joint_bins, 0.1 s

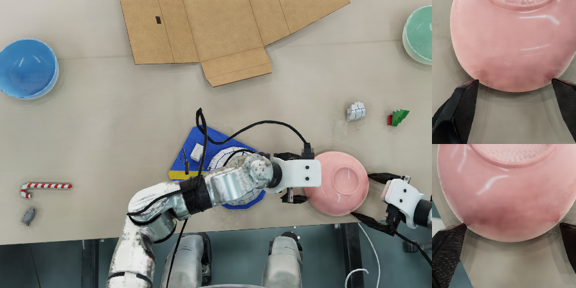R joints 4 -72 13 30 44 -22 72, 199 -295 17, 37 66 -65, 86 -51 -3, 81. L joints -71 7 -64 17 -36 43 -28, 234 -175 32, -5 -74 -67, -100 7 -1, 64. Camera 140 12 826, 22 -1 -98, -5 -100 0

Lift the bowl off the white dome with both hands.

126 130 129 130 127 127 129 247 130 127 129 129 132 128 126 199
